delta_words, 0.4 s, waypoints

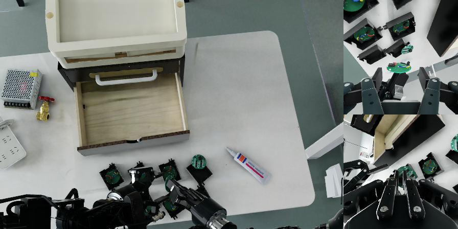R 3 922 113, -62 50 60, 63 77 1, 11. L -25 918 110, 63 68 38, -15 -37 92, 61. Camera 1048, 0 95 32, 100 0 0

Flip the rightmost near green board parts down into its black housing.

R up 2 away 3 tipaway 0 close 11 L right 15 down 23 away 11 tipaway 2 cw 2 open 1
